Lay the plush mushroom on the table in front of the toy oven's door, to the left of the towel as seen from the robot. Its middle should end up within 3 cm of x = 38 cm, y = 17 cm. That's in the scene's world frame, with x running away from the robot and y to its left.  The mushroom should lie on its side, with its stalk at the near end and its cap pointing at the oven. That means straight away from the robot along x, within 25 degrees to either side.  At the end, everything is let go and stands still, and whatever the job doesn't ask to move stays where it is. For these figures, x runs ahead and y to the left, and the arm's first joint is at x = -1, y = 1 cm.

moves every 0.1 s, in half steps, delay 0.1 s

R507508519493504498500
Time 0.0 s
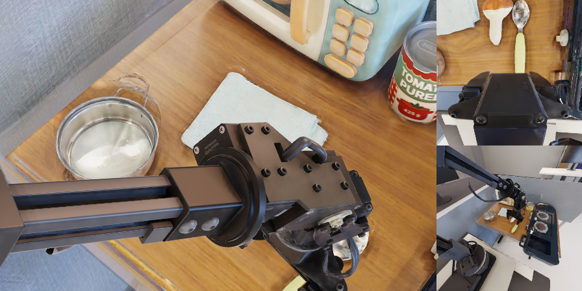C556 R513631309494598517432484571056

R514508540489514499500
R516510554489510499500
R514506556491506498500
R513502550493504498500
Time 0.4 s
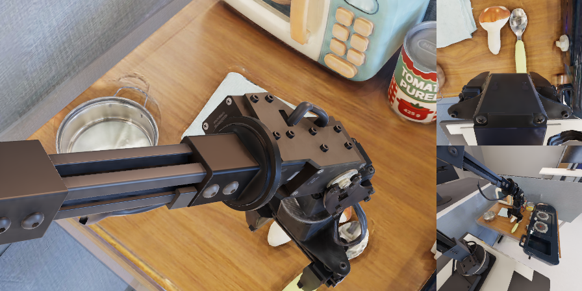C556 R516633316497600509438491578056

R508500541494504500500
R506500532496504499500
R504498524
R503498520496504501500
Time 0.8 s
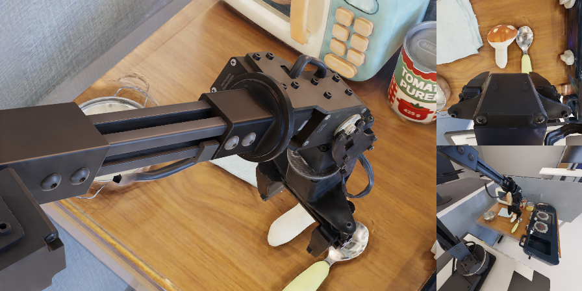C556 R518634321499600506439495579056

R505496519494508500500
R504496517494506500500
R504496517494506501500
R505494519496508499500
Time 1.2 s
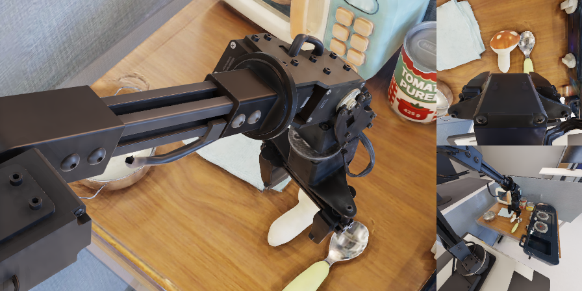C556 R519634325500600502441499581056

R503496514498506499500
R502496508
R501494504
R503494503
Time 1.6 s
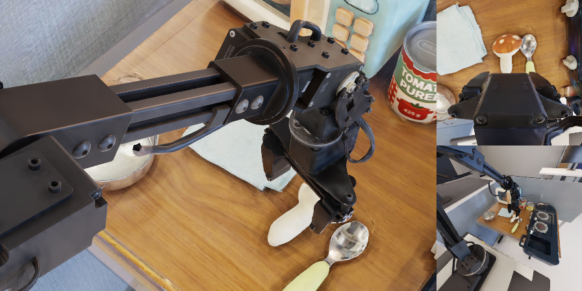C556 R519634326501600500442500581056

R502494501
R502494501
R502494501
R502494501
R502494501
R502494501
R502494501
R502494501
R502494501
R502494501
R502492501
R502494501
R502494501
R502494501
R502494501
R502494501
R502494501
R500494502
R502494501
R502496501
hold
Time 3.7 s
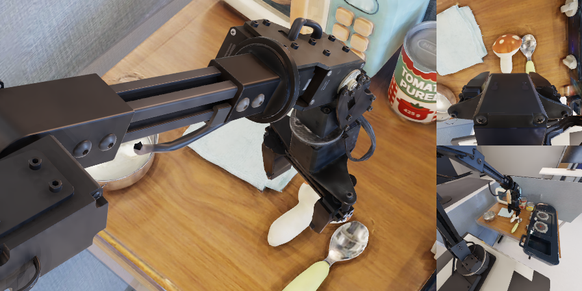C556 R519634326501600500442501582056

hold
hold
R500522502500500502486
R500548502500500502486
R498570500500500502492
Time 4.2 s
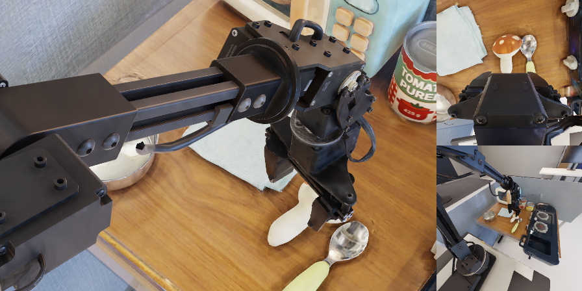C556 R520636327501600500442500582047

R495580497
R492556494
R494538493
R497534497
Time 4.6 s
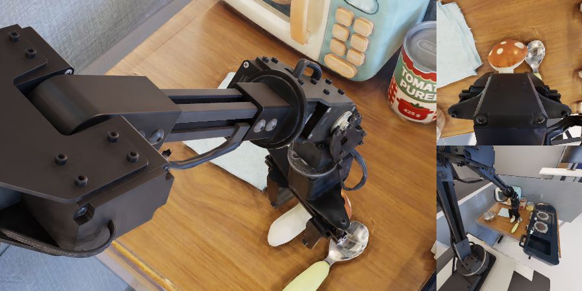C556 R520647327502600501442501582043

R497526495499500502465
R497514495499500502465
R497506495499500502478
R499502496500500500494
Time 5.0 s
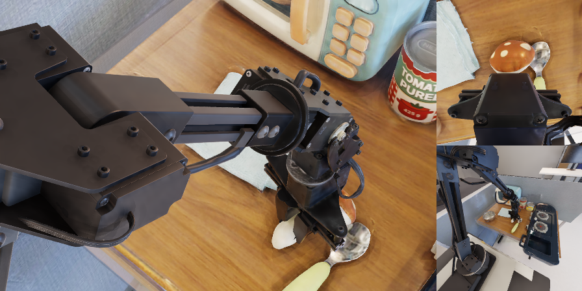C556 R520650327501600500442501582015

R497504497500502500494
R497504497500502502494
R498490499
R497478497
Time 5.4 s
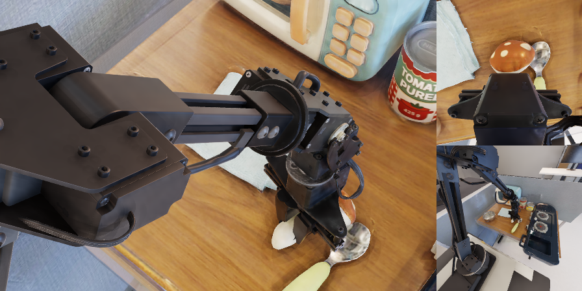C556 R520650327501600500442501582015

R500438498
R500404500
R505426503
R508466506505500495490
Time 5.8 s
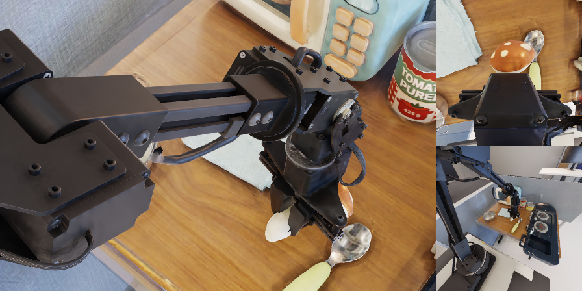C556 R519639326500600499442501582015

R500492502
hold
hold
R488496519502496500490
R476494537502492500490
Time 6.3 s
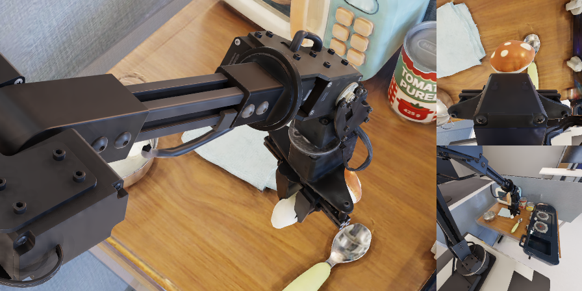C556 R519638326500600499442501582015

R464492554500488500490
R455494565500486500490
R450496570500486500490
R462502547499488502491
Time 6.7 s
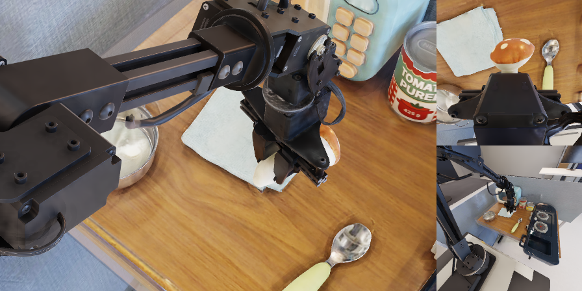C556 R512635338501600501438500578004

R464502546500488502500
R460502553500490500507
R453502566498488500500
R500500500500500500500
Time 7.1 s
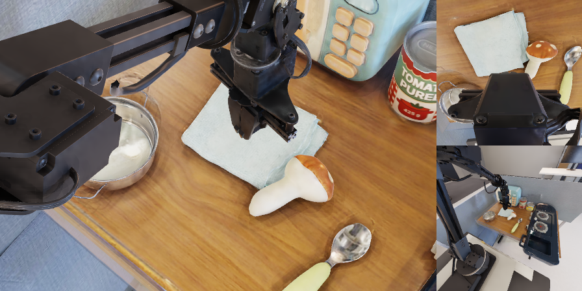C556 R507635346501600501434500575005

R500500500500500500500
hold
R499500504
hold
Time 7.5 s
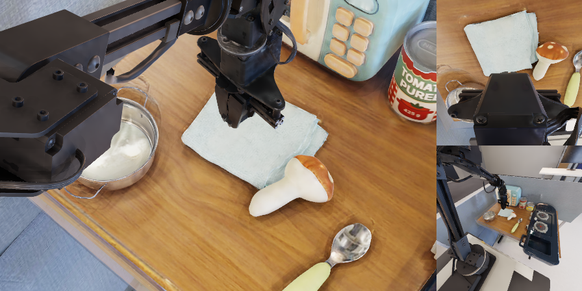C556 R506635348500600500432500574005

hold
R507500488500498500540
R513498476500492500540
R520500456500490500538
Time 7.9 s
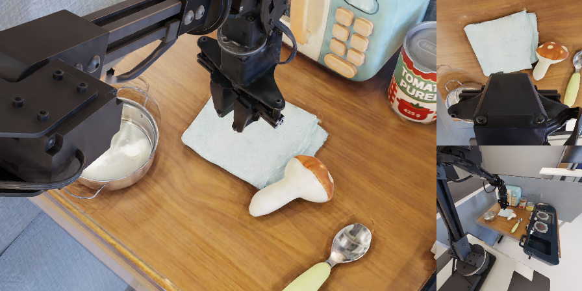C556 R506635347501600500430500571037

R523502445500494500519
R528502448500498500508
R524502457500498500500
R518504465500498500500
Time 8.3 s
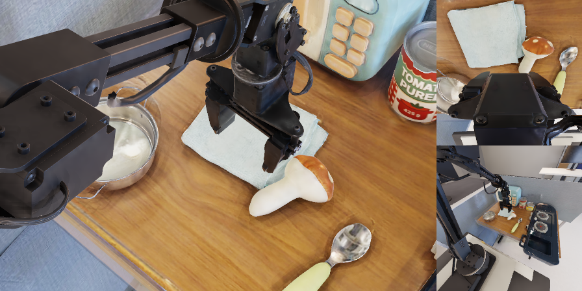C556 R509635339500600499426500567056

R515504469500498500500
R514504474
R511504477500498500500
R508504483
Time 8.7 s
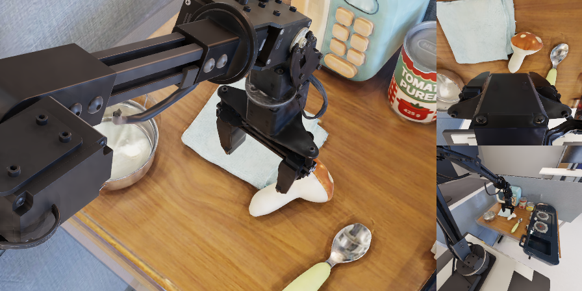C556 R511636335500600499424500565056

R508504483500498500500
R508504483500496500500
R507506480500496500500
R506504484
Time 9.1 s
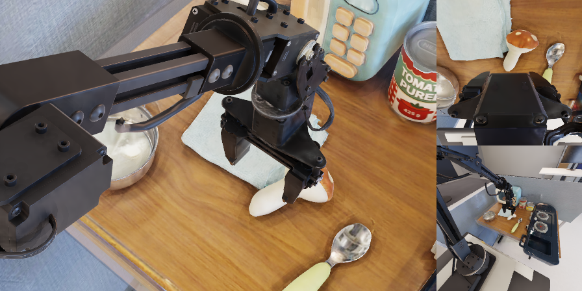C556 R512636333500600499423500563056

R503502489
R502502493
R501502496
R501502496
R501502496
R503502495
R503502495
R501502496
R501502496
R501502496
R499502496
R501502496
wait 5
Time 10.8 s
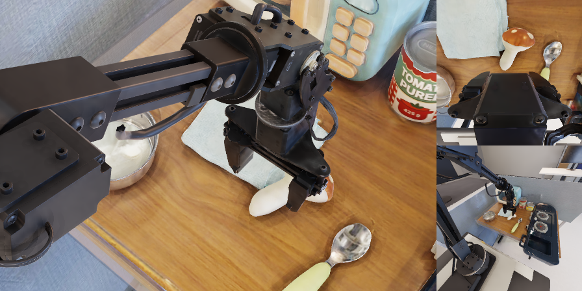C556 R513637331500600499422500563056

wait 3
R501522498
R503546495
R500562494
R499574494
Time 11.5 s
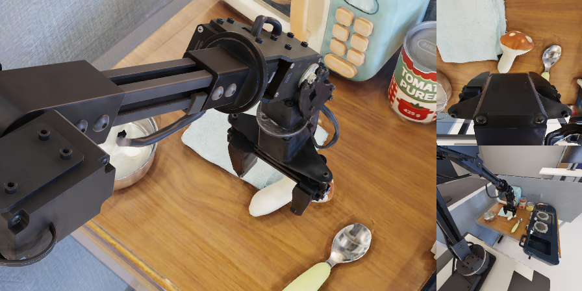C556 R514642331503600502422501563056

R497562495
R497546495497500505500
R497524497499500502460
R497512497499500502460
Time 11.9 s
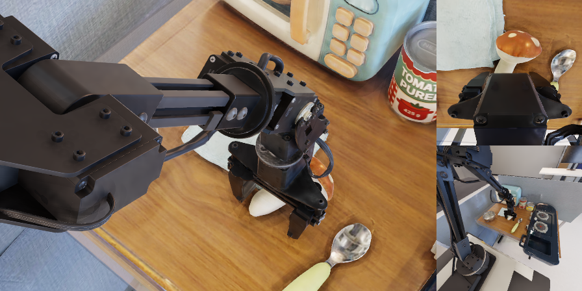C556 R514650331502600501422501562043

R498506499499500502465
R498506499499500502484
R498504500499500502493
R498504500499500502493
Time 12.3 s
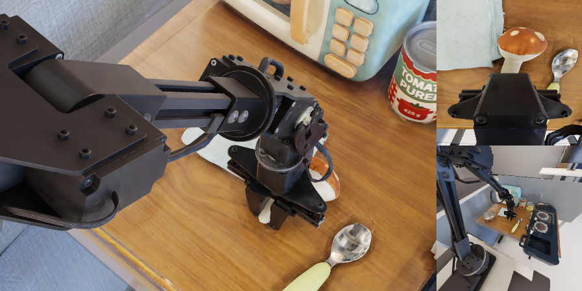C556 R514651331501600501421501562016

R498506499499500502493
R500492500
R500480500
R500440500
R500404502
R506426507
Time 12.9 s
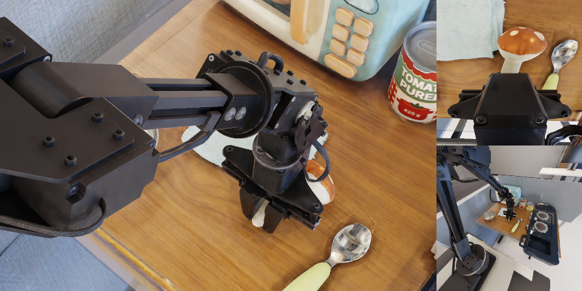C556 R512643329497600496421500562015

R507466511505502495490
R501492504
hold
hold
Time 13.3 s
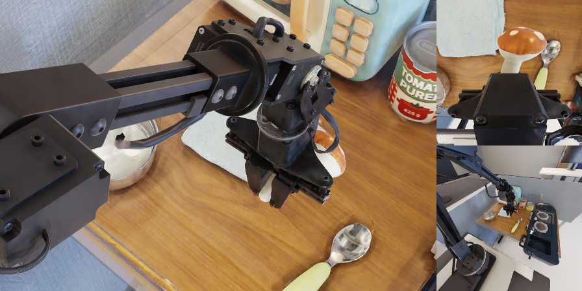C556 R513638330500600500421501562015

hold
hold
hold
hold
hold
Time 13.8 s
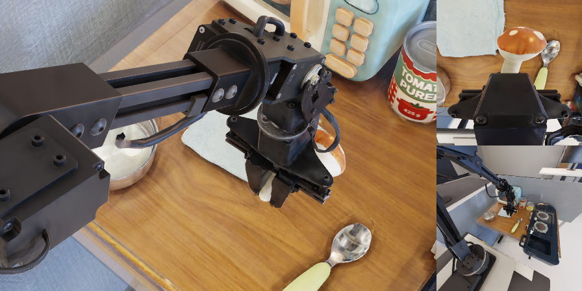C556 R513638330500600500422501562015

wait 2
R489500515500496500490
R480498528500492500490
R471494547500490500490
R456494563500488500490
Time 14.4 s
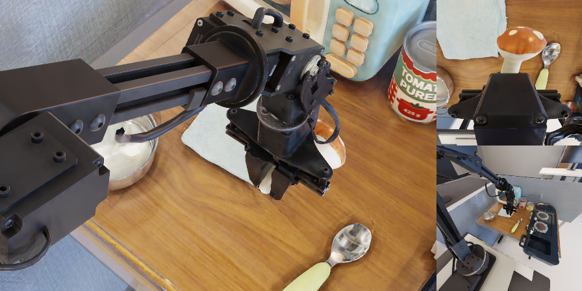C556 R512637333501600500422500562015

R456496563500486500490
R454500563500486500490
R452500564500486500490
R448502563498486500490
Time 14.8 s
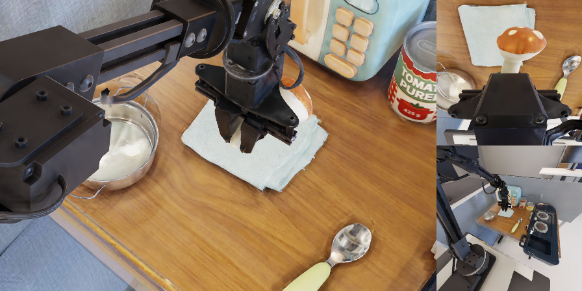C556 R505635345501600501418500558015

R449506567498486500490
R447512567498486500490
R450514562500486500490
R451528558498486500490
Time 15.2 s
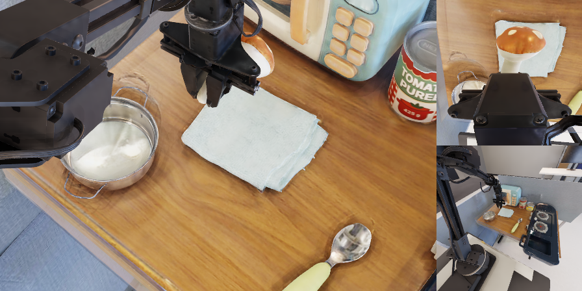C556 R498636356501600501415500553015

R452540555498486500490
R456544548498486500490
R466554536498488500490
R474564527498488500490
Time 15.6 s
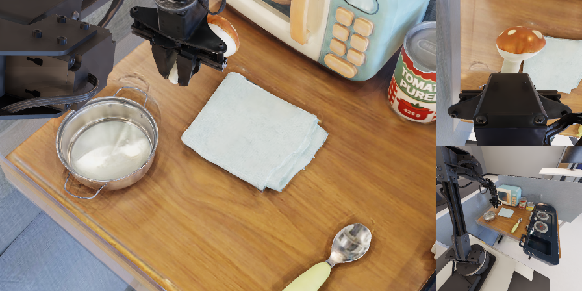C556 R491642365500600500412500547015

R483556515498490500490
R489544505498492500490
R495522503500496500524
R495510503500496500524
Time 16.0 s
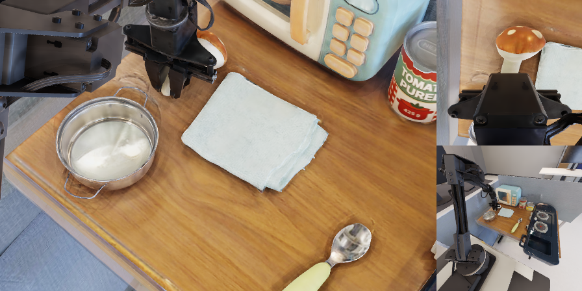C556 R489651368500600499411500545020

R495506503500496500518
R495504503
R497502503
R497502503
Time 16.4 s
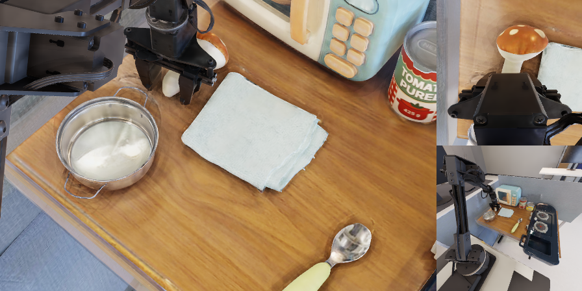C556 R489651368500600499411500545037

R495502503
R495488503
R494476501
R494442500502498500519
R494416493502498500519
R492388492506496499511
R490380484506496499500
